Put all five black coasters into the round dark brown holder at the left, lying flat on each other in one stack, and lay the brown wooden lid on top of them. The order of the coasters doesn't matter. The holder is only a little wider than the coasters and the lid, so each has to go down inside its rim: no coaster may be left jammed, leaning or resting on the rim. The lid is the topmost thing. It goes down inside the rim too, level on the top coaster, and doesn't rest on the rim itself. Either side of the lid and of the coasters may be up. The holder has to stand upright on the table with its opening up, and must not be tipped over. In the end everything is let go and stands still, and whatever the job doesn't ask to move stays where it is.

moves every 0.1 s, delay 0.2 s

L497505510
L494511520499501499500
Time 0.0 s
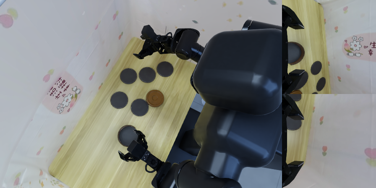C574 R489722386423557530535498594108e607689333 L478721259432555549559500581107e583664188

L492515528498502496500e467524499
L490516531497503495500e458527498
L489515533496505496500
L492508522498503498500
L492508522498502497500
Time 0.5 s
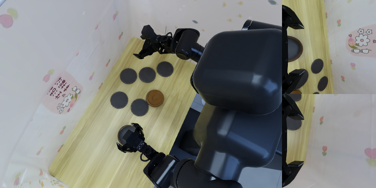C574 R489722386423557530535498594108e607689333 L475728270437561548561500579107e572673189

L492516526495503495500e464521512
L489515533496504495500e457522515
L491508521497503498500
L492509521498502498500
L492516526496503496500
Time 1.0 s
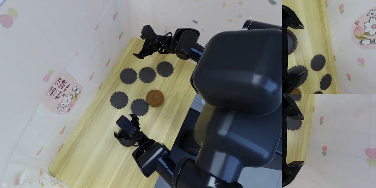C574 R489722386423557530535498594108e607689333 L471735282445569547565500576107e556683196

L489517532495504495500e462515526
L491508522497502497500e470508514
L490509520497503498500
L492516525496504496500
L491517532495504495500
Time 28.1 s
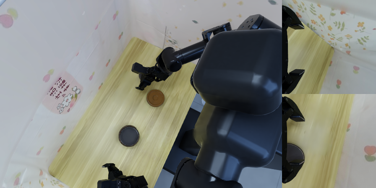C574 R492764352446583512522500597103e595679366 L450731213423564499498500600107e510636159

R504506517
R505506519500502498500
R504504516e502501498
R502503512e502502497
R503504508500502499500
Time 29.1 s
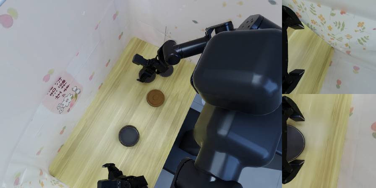C574 R495767365450585515528500596103e596678368 L450731213423564499498500600107e510636159

R501501503
hold
hold
R500507502
R500514503
R501515500
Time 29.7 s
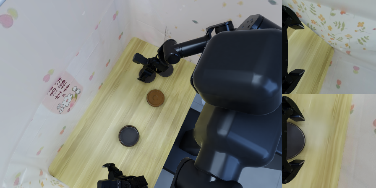C574 R495768367450586515529500596103e596677368 L450731213423564499498500600107e510636159

R500511499
R503506498
R506504497
R512503496
R517503495
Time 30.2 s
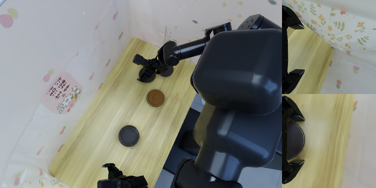C574 R495773367450585515529500596103e595678366 L450731213423564499498500600107e510636159

R514503495
R509503496
R505503498500501499490
R504503498500501499490
R504503498500500499491
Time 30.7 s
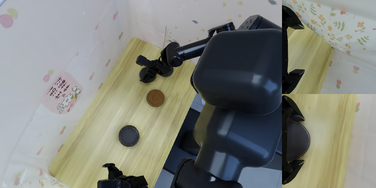C574 R499773366450585515529500596104e598678367 L450731213423564499498500600107e510636159

R504503498500500499491
R504503498500500499491
R503496498
R503490498
R500477500
R499467501
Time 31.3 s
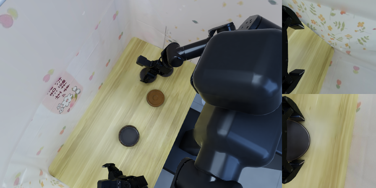C574 R501772365451586516530499596103e599678367 L450731213423564499498500600107e510636159

R498477501
R499492501
hold
hold
hold
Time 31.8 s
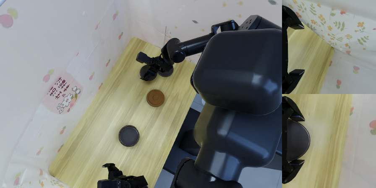C574 R501763365451586516530499596103e601676370 L450731213423564499498500600107e510636159

hold
R498498489500498501490
R496497478500497501490
R494497467500495502490
R493496463500492503490
R494495462500491504490
R494495463500492504490
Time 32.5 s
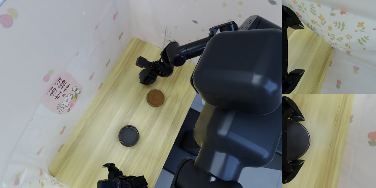C574 R499762357448584514524499597103e601677368 L450731213423564499498500600107e510636159

R494495462500492504490
R493495462500492504490
R494495461500491504490
R493494461500491504490
R493493463499492504490e498507488
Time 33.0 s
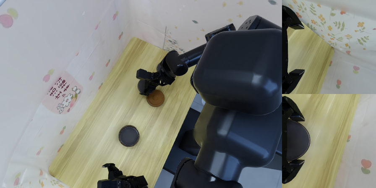C574 R496760338441581506510499600103e600679365 L450731213423564499498500600107e510636159

R492493463499492505490e498507487
R495495462499492504490
R495495461499491504490
R494494462500491504490
R493493463500492504490
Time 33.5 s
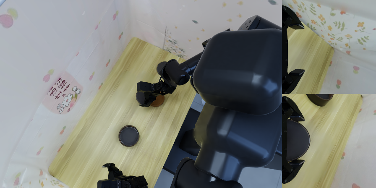C574 R493757320435576496495500600103e598682360 L450731213423564499498500600107e510636159

R493494462499492504490
R494494463499491504490
R495495464499491504490
R494494464499492504490e493505487
R494495464499492504490e493506485
